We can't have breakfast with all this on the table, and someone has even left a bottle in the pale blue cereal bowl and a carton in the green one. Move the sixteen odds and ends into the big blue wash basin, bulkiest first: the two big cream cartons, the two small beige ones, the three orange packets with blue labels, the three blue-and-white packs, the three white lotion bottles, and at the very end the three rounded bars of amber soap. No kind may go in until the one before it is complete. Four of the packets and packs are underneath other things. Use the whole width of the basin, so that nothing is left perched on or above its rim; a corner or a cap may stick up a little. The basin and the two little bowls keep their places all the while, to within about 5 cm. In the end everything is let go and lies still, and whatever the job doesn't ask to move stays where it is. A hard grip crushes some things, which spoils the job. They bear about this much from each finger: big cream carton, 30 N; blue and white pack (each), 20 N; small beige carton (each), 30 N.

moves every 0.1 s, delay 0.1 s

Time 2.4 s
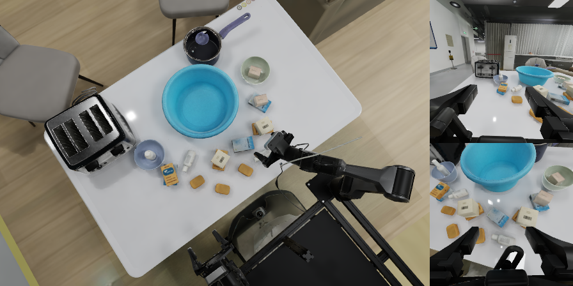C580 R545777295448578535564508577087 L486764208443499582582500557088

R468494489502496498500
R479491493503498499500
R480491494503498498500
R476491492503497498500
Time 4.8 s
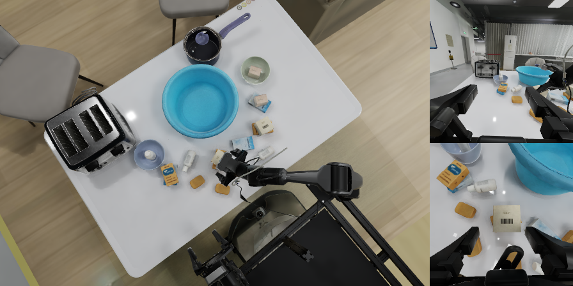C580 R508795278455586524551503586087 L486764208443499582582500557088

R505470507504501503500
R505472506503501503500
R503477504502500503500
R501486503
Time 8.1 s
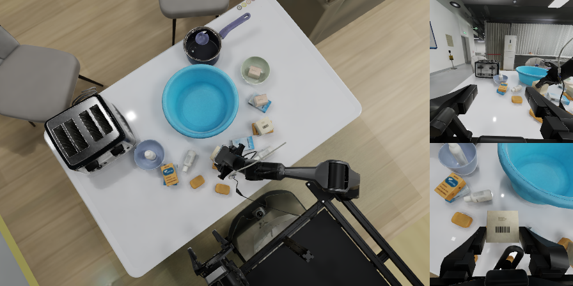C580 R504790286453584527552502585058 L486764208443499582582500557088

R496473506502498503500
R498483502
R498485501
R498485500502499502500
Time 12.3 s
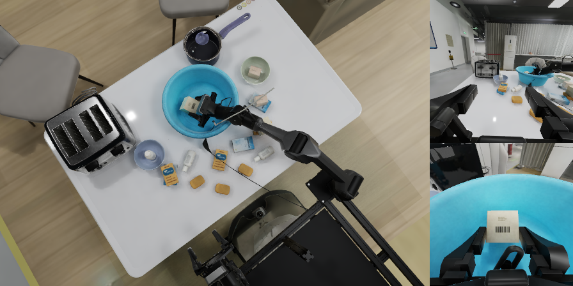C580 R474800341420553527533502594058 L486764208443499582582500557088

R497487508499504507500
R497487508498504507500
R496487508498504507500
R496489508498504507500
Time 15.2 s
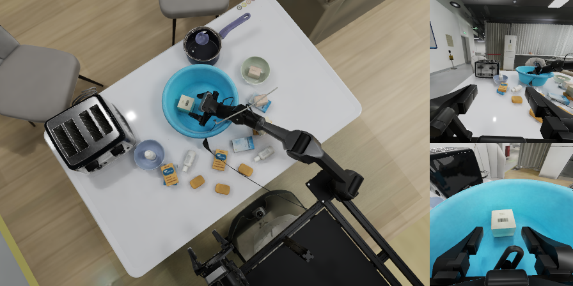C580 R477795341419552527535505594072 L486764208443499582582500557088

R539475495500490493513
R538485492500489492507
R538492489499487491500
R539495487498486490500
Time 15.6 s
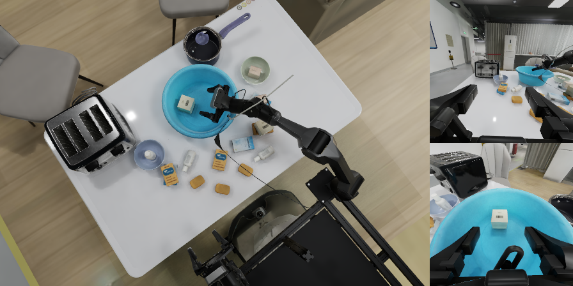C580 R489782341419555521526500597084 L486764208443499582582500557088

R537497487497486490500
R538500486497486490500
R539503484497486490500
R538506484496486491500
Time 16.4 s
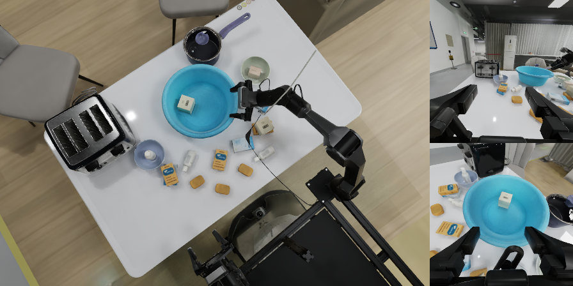C580 R515773336427568503498492600085 L486764208443499582582500557088

R538527480494484490500
R536529480494485491500
R537530479493484490500
R539531478493484490500
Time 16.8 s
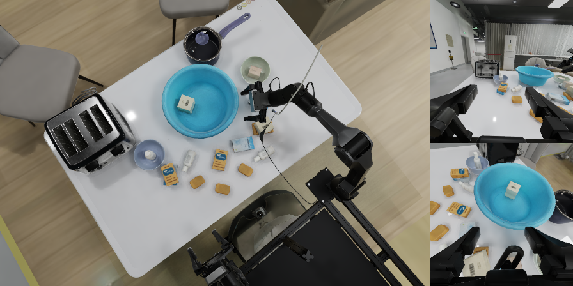C580 R527774334433574496484491598085 L486764208443499582582500557088

R538532477492484490500
R539532477492484490500
R537532477491484491500
R534530477491485491500
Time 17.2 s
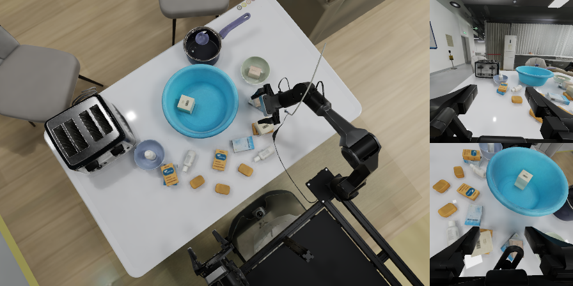C580 R540778332440580490470490595085 L486764208443499582582500557088

R527528478490488493500
R522526478489489493500
R519526478488490494500
R516525479488491494500
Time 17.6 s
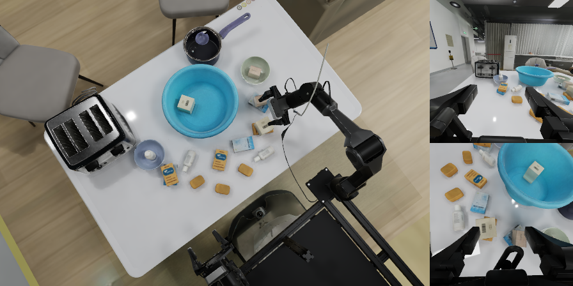C580 R548780330446583487460489591085 L486764208443499582582500557088

R514524479488492495500
R512523480487493496500
R512523480487494496500
R512523480487494496500
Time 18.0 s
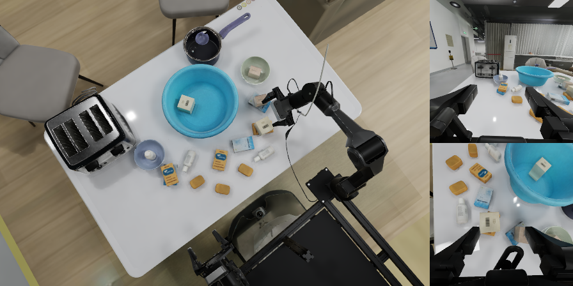C580 R552781330449585485456489589085 L486764208443499582582501557088

R511523479487494495500
R509522479487494496500
R507521480486495496500
R505520481486495497500
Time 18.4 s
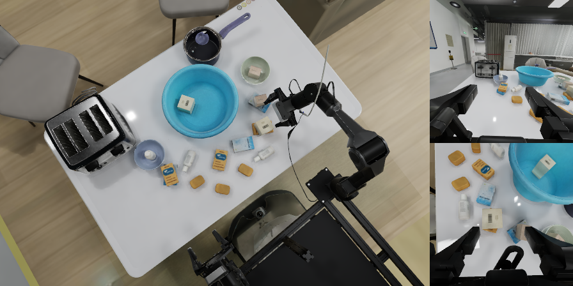C580 R554782329451586485454489588085 L486764208443499582582501557088

R504520481486496497500
R503520481486496497500
R502520482486496497500
R502518484488497498500
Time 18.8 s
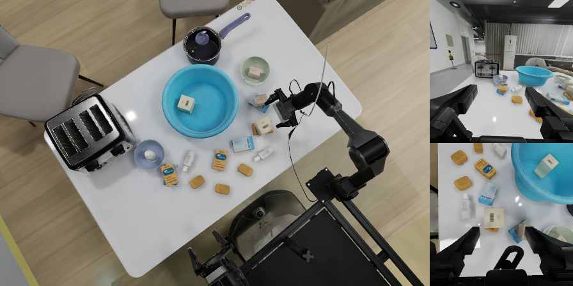C580 R555783328452586482452491587085 L486764208443499582582501557088

R501513488491498499500
R500506492494499500500
R499502495497499500500
R499500497
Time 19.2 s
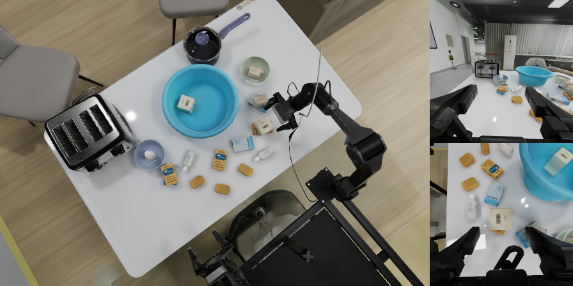C580 R555787325454585474451500587085 L486764208443499582582501557088

hold
hold
hold
R496511498
R492523497
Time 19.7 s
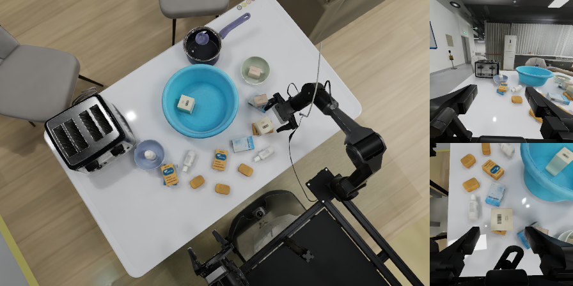C580 R555787324454584473450501587085 L486764208443499582582501557088

R490532497
R489535497
R491527499501500500495
R493519499502500500495
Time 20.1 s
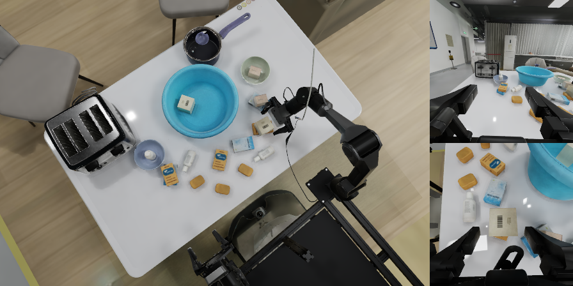C580 R553796323454584472450502587084 L486764208443499582582501557088

R496510500502500500490
R497505500502500500490
R499503500501500500490
R499502500501500500490
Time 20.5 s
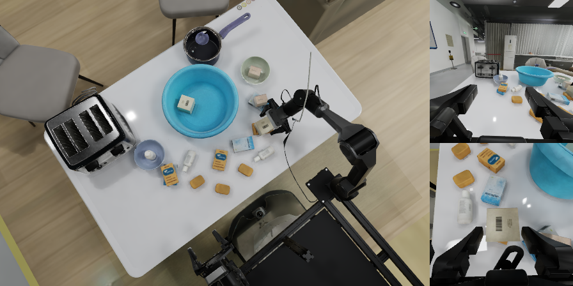C580 R552799323454584472451501587071 L486764208443499582582501557088

R499502500501500500490
R499502500501500500490
R500501500501499500490
R500501500501499500490
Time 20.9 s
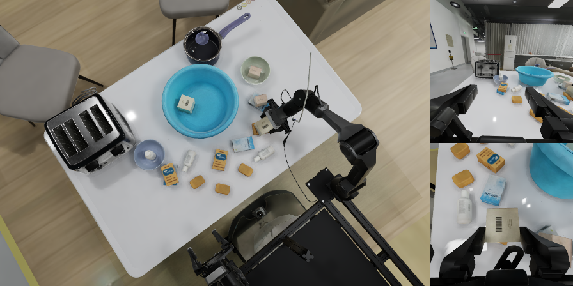C580 R552800323454584473451501587059 L486764208443499582582501557088

R500500500501500500495
R500500500500500500495
R500489500501500500495
R500478500502500501505
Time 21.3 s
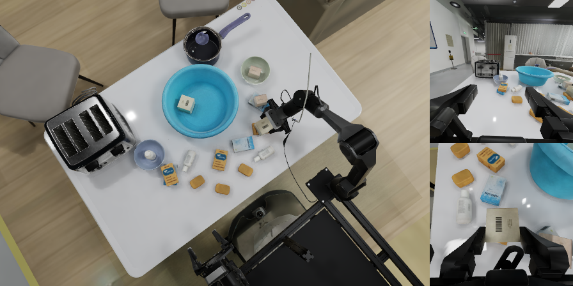C580 R552800323454584473451501587058 L486764208443499582582501557088

R498464501
R497452502503501502500
R489452506503504502500
R481458509502506502500
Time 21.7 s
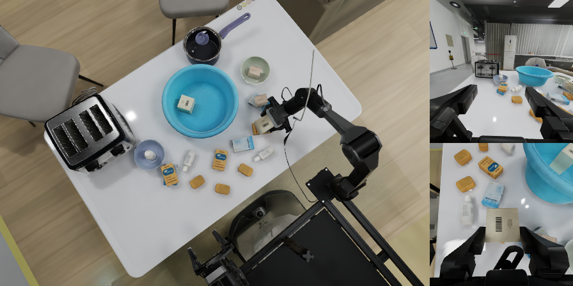C580 R551792323452584475451498587058 L486764208443499582582501557088

R485472508501505501500
R492483505501503500500
R499493503
R500495503
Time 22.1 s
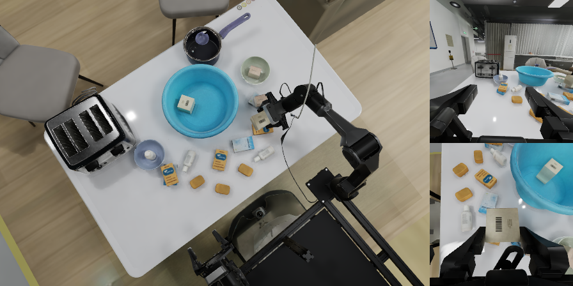C580 R546784325450584478454497589058 L486764208443499582582501557088

R500495503
R500495503
R500496503
R500497502
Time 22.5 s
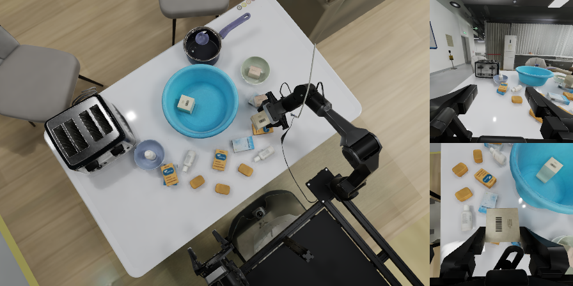C580 R546784325451584478455497589058 L486764208443499582582501557088

R500497501
hold
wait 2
R490484505503505503500
R480469509505510506500
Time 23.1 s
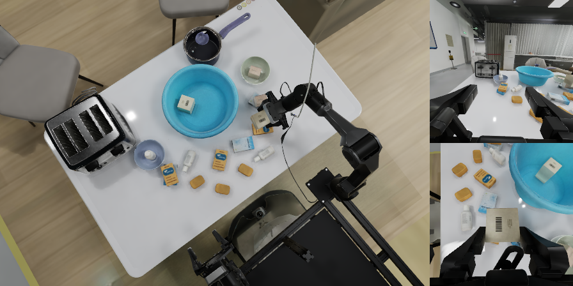C580 R546783325451584478455497589058 L486764208443499582582501557088

R469458515507516508500
R461453519508520509500
R459459521508520509500
R460465522508520509500
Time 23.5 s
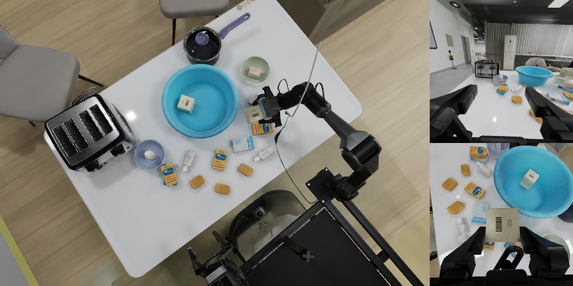C580 R537772328444582490469491595058 L486764208443499582582501557088

R466474521507517508500
R464482523507517507500
R461485526507518508500
R463486526508516508500
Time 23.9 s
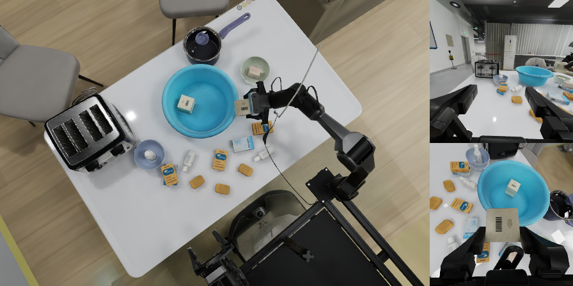C580 R526766332440580503486486598058 L486764208443499582582501557088

R461490527509517509500
R460494529510517509500
R461494528510516509500
R462498528511516510500
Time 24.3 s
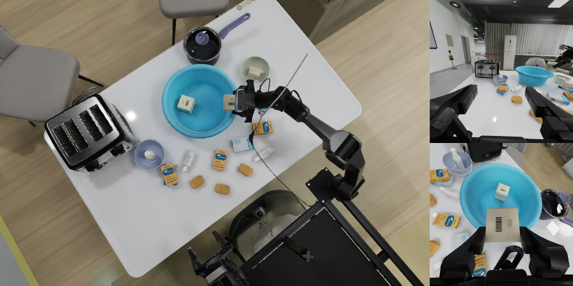C580 R515769337440579515502483598058 L486764208443499582582501557088

R463500529512517510500
R464498530513516511500
R465499530513515512500
R466499530514514512500
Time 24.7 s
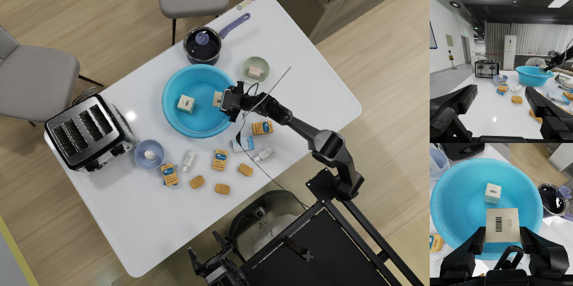C580 R506779341444578528519480596058 L486764208443499582582501557088

R467497529515513513500
R468497527515511512500
R469497525515509512500
R473489521514506512500
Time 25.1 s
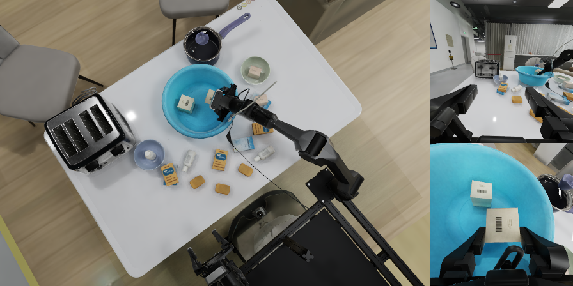C580 R498792347448575540535476591058 L486764208443499582582501557088

R476485519513503511500
R478480518513501511500
R479474516513500511500
R480473514513498510500
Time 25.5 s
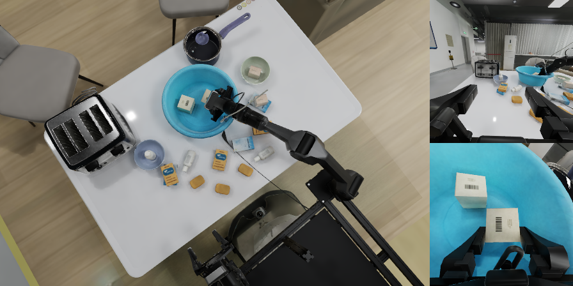C580 R495801350451574546543475587058 L486764208443499582582501557088

R482472512513497509500
R484475511512496508500
R485477510511496507500
R486480509510496506500
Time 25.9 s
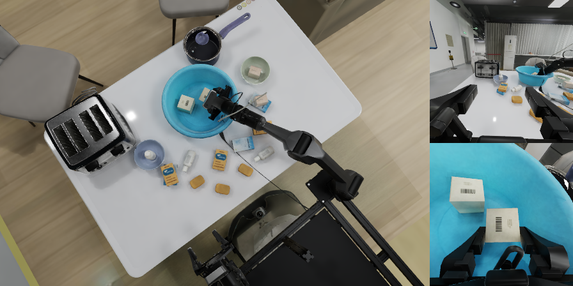C580 R493802352449571548545474586058 L486764208443499582582501557088

R488483509510496505500
R489485508509496504500
R490487508509496504500
R491487507509496504515
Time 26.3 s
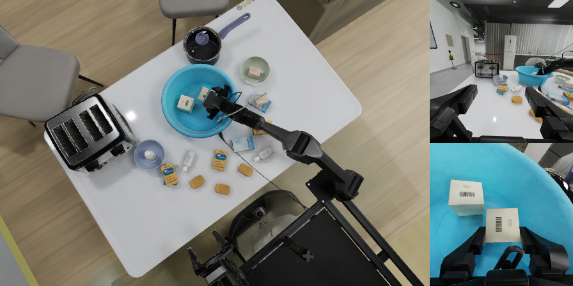C580 R491802352448570549545474585058 L486764208443499582582501557088

R492487506509496503515
R492485506509496503509
R491474507510496505500
R490468508510496506500
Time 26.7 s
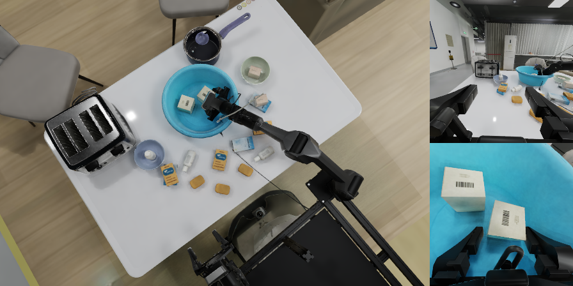C580 R492807352450572548544474586072 L486764208443499582582501557088

R490468508510496506500
R491470507509496506500
R491472505508497506500
R494478503506498505500
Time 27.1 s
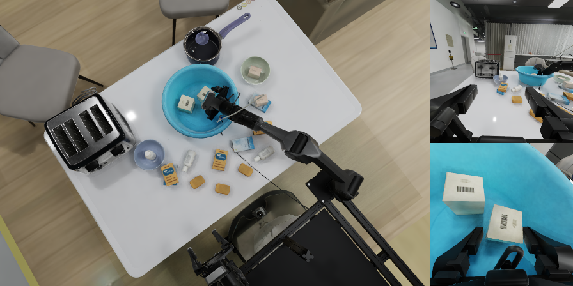C580 R490804353447569550543471585072 L486764208443499582582501557088

R497487502503499503500
R499496501
R500502499
R500502499
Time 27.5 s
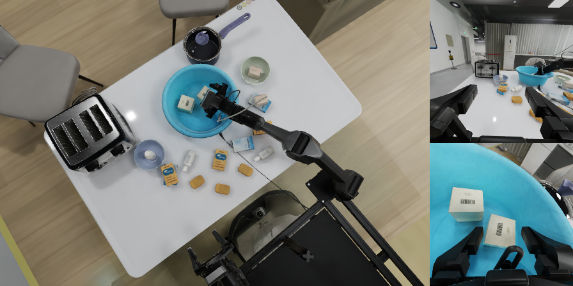C580 R489799354444564552543468585072 L486764208443499582582501557088

R500502499
R500502500
R500502499
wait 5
R499489497
R498477495
R502468495
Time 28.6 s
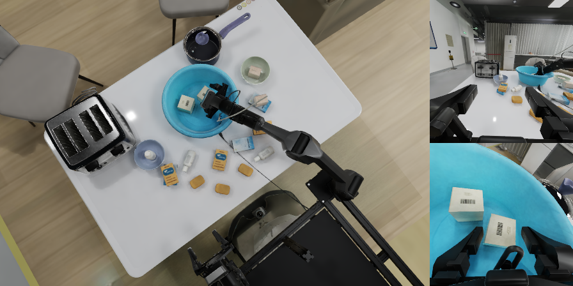C580 R489799354444565552543470585072 L486764208443499582582501557088

R505463495499499499500
R518457503497498499494
R530453510495497499494
R538459517495497500489
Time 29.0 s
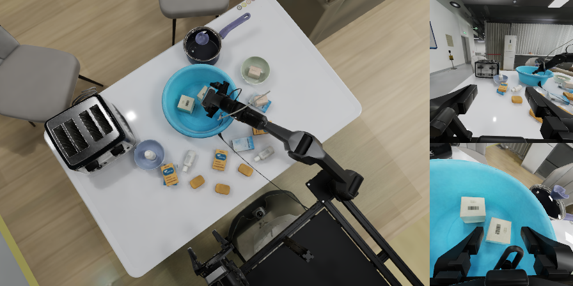C580 R491789352444567549542473586068 L486764208443499582582501557088

R543469523495497500492
R541481522494497499500
R539490520493497498500
R539494519492496499500
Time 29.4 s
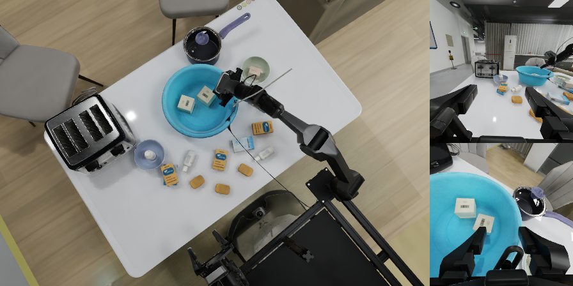C580 R503777360442569544541478589059 L486764208443499582582501557088

R539496519492496500500
R539501519493496500500
R538507519493496500500
R537511518493496500500
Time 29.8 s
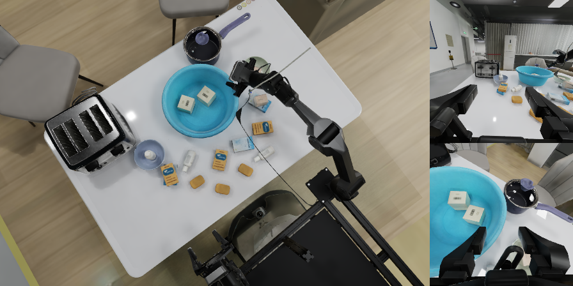C580 R516775367442572537538484591059 L486764208443499582582501557088

R534517516492496500500
R533522515492496500500
R531525514492496501500
R530529513492496501500
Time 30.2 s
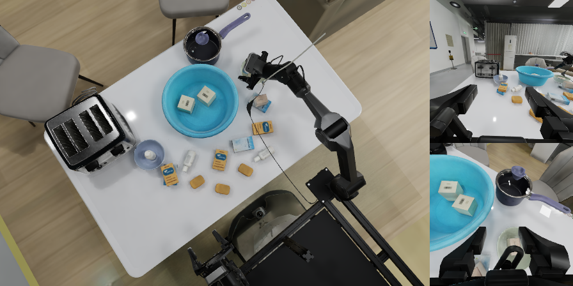C580 R528778374441574533536488592059 L486764208443499582582501557088

R527531512491496501500
R522532509491496501500
R517530505491496501500
R512525502492496502500
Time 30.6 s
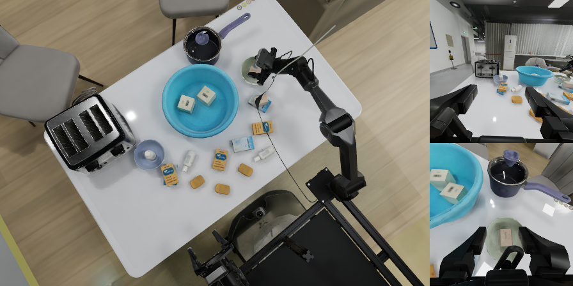C580 R538785380441575529535492593059 L486764208443499582582501557088

R509520500493497502500
R507517498493497502500
R505516497493497502500
R504516496493497502500
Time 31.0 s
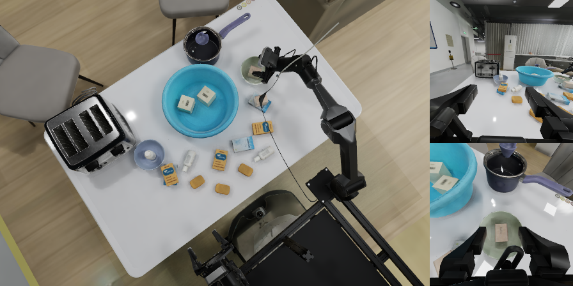C580 R543788383440576527534493594059 L486764208443499582582501557088

R503516496493497502500
R502515496493497503500
R503514496493497503500
R501511495493497503500
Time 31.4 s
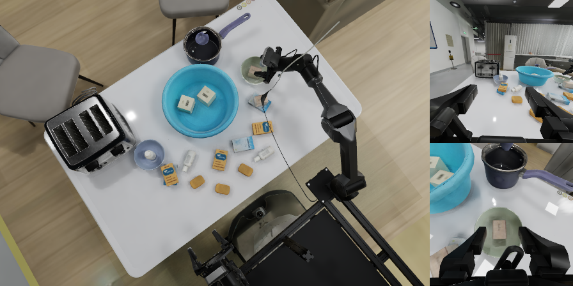C580 R545791384441576525533494594059 L486764208443499582582501557088

R499509494494498503500
R497507493494498503500
R496507492494498503500
R496507492494498503500
